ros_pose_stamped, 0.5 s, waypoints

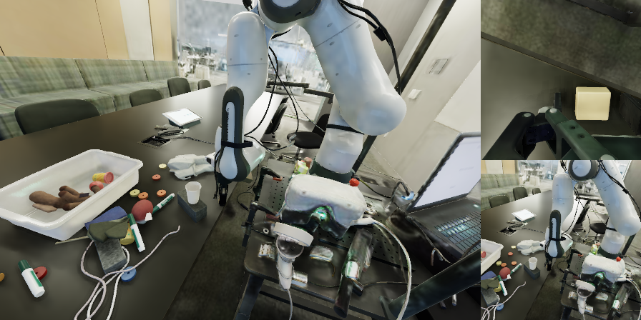R 352 32 14, -1 0 -100, -33 94 0, 60. Camera 193 562 563, 17 -84 -52, -95 -28 15
pose: {position: {x: 0.3515, y: 0.0319, z: 0.0136}, orientation: {x: 0.170, y: -0.985, z: 0.000, w: 0.004}}
gripper: {position: 0.0597}

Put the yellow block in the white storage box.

pose: {position: {x: 0.3512, y: 0.0317, z: 0.0135}, orientation: {x: 0.170, y: -0.985, z: 0.001, w: 0.005}}
gripper: {position: 0.0159}
